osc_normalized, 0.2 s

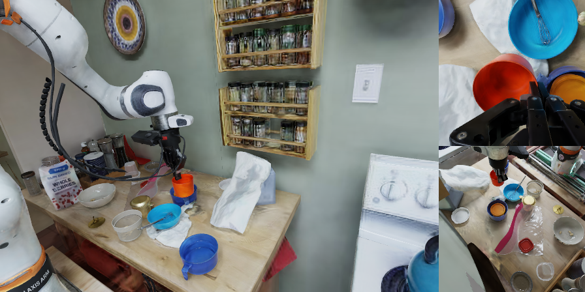R 447 -68 162, -5 -11 -99, 26 96 -12, 4. Camera -69 -608 546, 77 53 -37, 54 -84 -8

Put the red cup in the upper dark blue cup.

[-0.103, -0.122, 0.007, -0.002, -0.003, 0.000, 1.00]
